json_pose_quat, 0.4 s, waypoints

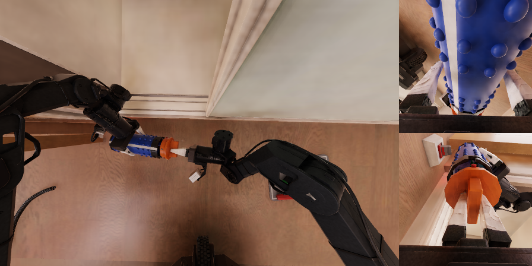R 280 100 156, 13 98 -13, 0 13 99, 15. L 304 247 141, -58 -17 -80, 81 -16 -56, 77. Camera 357 7 605, -3 0 -100, -1 -100 0
{"right": {"position": [0.280, 0.100, 0.156], "rotation": [0.050, 0.045, 0.749, 0.659], "gripper": 0.015}, "left": {"position": [0.304, 0.247, 0.141], "rotation": [0.139, -0.707, -0.632, 0.287], "gripper": 0.077}}

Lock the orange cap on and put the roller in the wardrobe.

{"right": {"position": [0.279, 0.105, 0.153], "rotation": [0.048, 0.047, 0.750, 0.658], "gripper": 0.000}, "left": {"gripper": 0.037}}
